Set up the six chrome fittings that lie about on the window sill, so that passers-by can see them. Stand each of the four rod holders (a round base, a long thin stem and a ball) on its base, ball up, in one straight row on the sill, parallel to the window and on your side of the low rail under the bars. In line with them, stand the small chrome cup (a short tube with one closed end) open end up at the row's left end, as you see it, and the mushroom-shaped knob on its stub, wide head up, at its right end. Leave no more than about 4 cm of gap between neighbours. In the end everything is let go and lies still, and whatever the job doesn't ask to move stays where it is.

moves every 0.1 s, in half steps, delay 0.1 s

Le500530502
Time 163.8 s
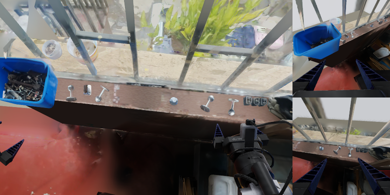C575 R573716289497559580600498505104e578716189 L384716283547560565581500441103e359676174

Le500560506
L502496502e501572512
L502496504e503572518
L502496504e503570522
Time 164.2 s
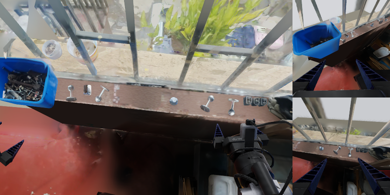C575 R573716289497559580600498505104e578716189 L384717283547560565581500441103e359688176

L502496502e506568526
Le510576531
Le512582539
Le515584547
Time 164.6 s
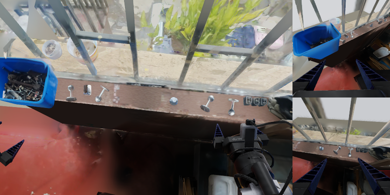C575 R573716289497559580600498505104e578716189 L384716283547560565581500441103e360699181

Le517584555
Le520582561
Le522578565
Le524574571
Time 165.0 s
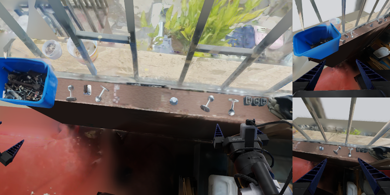C575 R573716289497559580600498505104e578716189 L384716283547560565581501441103e363709188

Le527570575
Le525560573
hold
hold
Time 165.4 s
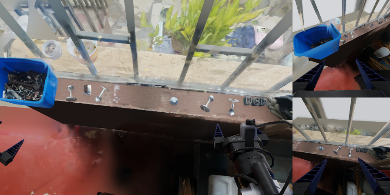C575 R573716289497559580600498505104e578716189 L384716284547559565581501441103e366718196

L498504498
hold
hold
hold
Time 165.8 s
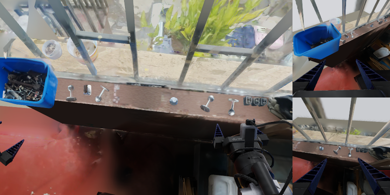C575 R573716289497559580600498505104e578716189 L384716283547560565581500441103e366719199

hold
L511494511
L521486521
L553476543500502504492e467462512
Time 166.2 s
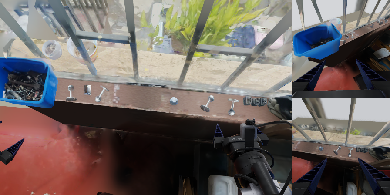C575 R573716289497559580600498505104e578716189 L387714287547559566582500442102e364717202

L578470561500502504492e456448527
L599486572499504510476
L605494582499502512480
L611506581497502514473
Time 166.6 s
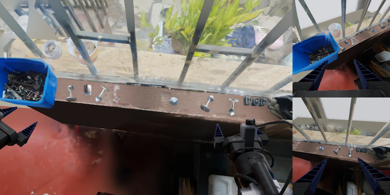C575 R573716289497559580600498505104e578716189 L402711301543562566582503443079e358708213

L609518579495500516482
L610534563493498518477
L609542547493498520485
L600550526493498520480
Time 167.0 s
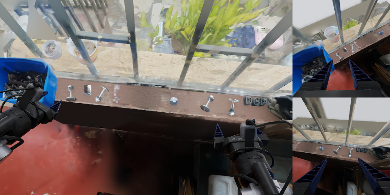C575 R573716289497559580600498505104e578716189 L424716315533569565584511446049e357694236

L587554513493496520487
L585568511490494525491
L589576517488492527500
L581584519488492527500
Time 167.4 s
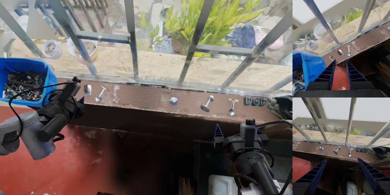C575 R573716289497559580600498505104e578716189 L441729319517577561584521451035e370690258

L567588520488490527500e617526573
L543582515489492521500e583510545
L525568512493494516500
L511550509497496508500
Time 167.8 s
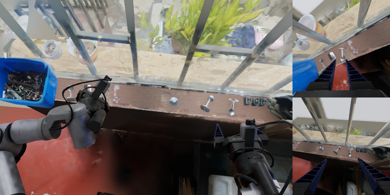C575 R573716289497559580600498505104e578716189 L452745322502583556584529454035e389695271

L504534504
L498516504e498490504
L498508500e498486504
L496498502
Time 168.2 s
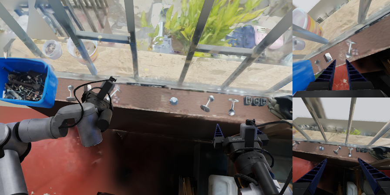C575 R573716289497559580600498505104e578716189 L452749323501583556583530454035e391696272

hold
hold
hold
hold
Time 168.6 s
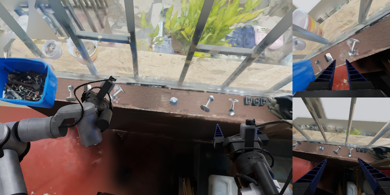C575 R573716289497559580600498505104e578716189 L452749323501583556583530454035e391696272

L510498499500504502500
L522496499500510500500
L544492497498526500500
L558488496498538500500e505478510
L556492501500538500500e504482508
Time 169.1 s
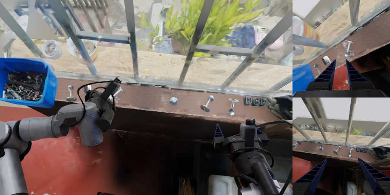C575 R573716289497559580600498505104e578716189 L461748322510584554575529440035e392695273

L543500507502532502500
L527512508502518500500
L515516509500508500500
L504512506
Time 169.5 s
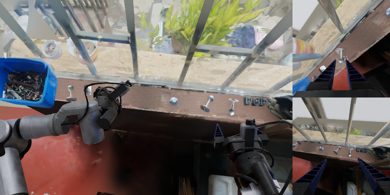C575 R573716289497559580600498505104e578716189 L466749324518583553565530430035e393693273

L502504502
hold
hold
L507518512
L509536521
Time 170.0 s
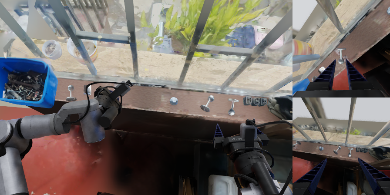C575 R573716289497559580600498505104e578716189 L467750325518583553564530430035e394694273

L508544526500502500500
L506544526
L503534520
L501524512
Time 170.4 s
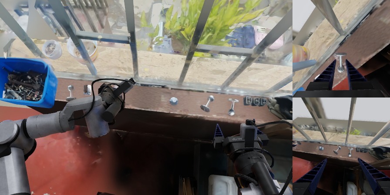C575 R573716289497559580600498505104e578716189 L469759330519583552564530429035e396697273

L500512506500500500465
L500506502500500500465
L500502502500500500478
L500502500500500500492
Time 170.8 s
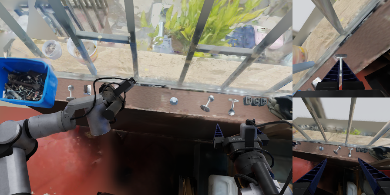C575 R573716289497559580600498505104e578716189 L469760330519583552564530429008e397698273

L500502500500500500492
L500502500500500500492
L500492500504508504492
L500484500507518510492
L498476500519542521492
L498474498528562530492
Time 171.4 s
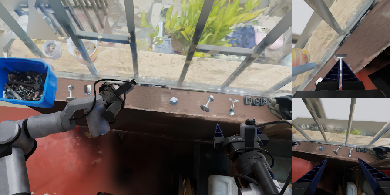C575 R573716289497559580600498505104e578716189 L469757331522580556543543421008e394695273

L496480494537574540492
L496482494541580542492
L493490490543578545492e457488483
L492490493547574549492e459494481
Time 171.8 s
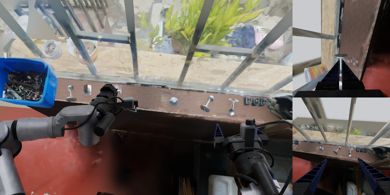C575 R573716289497559580600498505104e578716189 L468753331530571564488569429008e387691271

L493496486547572549492
L489496489549570551492
L487498487551566553492
L487500487555562555492
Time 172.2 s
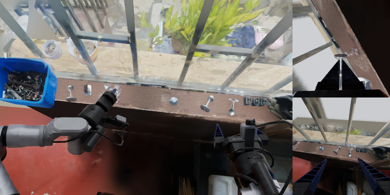C575 R573716289497559580600498505104e578716189 L466752329540559570434572478008e379689267

L485502485557558555492e470506476
L483504485558554557492e470506476
L481506485557546555492
L479506487557542551492
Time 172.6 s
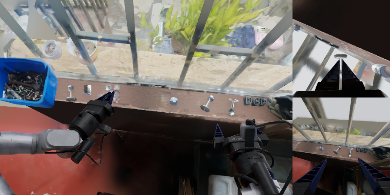C575 R573716289497559580600498505104e578716189 L464751327549544576413536535008e374689263

L477512487547534541492
L477514491538524534492
L484516493523512521492e506496508
L488520497511504509492e513494513
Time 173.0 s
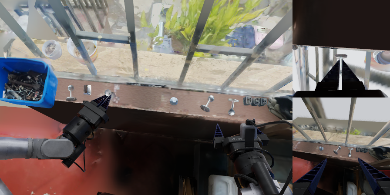C575 R573716289497559580600498505104e578716189 L460754324553535577418501557008e372690261

L498508500504502504492
hold
L500496504
L500496502
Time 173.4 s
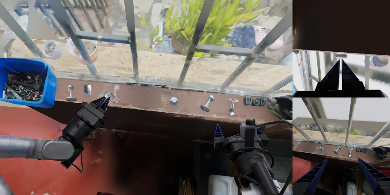C575 R573716289497559580600498505104e578716189 L460755324553535577418500557008e373689263

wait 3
L500502500
L500504500
L500508500
L498508500
L498508500e509496509
L500508500e511496509
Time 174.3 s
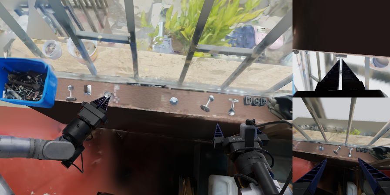C575 R573716289497559580600498505104e578716189 L459756325553535577418500557008e374690263

L502506500
hold
L498504502
L498508500
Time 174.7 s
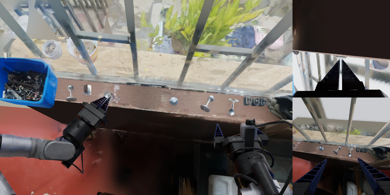C575 R573716289497559580600498505104e578716189 L460757325553535577418499557008e375689264

L500510500
L500508500
L498506500
L498508498
